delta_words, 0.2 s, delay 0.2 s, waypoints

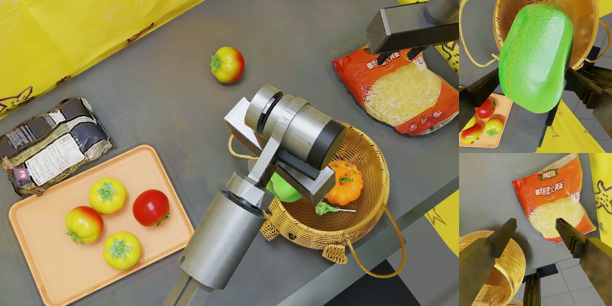R 293 934 415, -5 100 4, 98 4 19, 49. L 95 893 194, 19 98 -3, 71 -16 -69, 71. Camera 1116, 0 97 25, 100 0 0

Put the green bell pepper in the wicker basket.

R right 1 tipaway 0 open 1 L right 44 up 18 near 8 tipright 3 close 26
